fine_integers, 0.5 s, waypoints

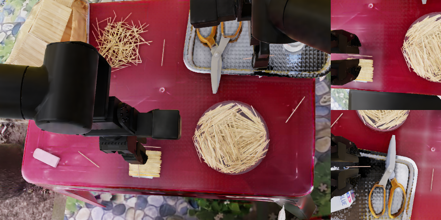R 512 -133 37, -1 16 -99, 100 10 0, 15. L 314 99 25, 0 0 -100, -100 -3 0, 12. Camera 151 -197 875, 26 27 -93, 8 -96 -26
51189,-13324,3742,-20276,-22382,-1644,1525,31442,9857,2456,-22493,21912,-31,1157

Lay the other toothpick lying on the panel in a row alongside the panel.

51196,-13309,3749,-20270,-22399,-1631,1425,30172,10182,2995,-27897,14542,42,1468
